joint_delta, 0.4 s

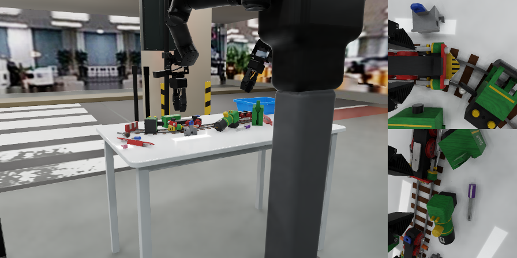R joints 80 -138 -65 -86 51 -48 15, 482 -132 195, 13 37 -92, -41 86 29, 53. L joints -92 29 -122 -72 -141 -36 49, 542 231 111, 0 -3 -100, 100 7 0, 45. Camera -729 828 344, 86 -46 -23, -47 -88 0

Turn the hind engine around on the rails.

R481428519559742463281501 L500500500500500500500501
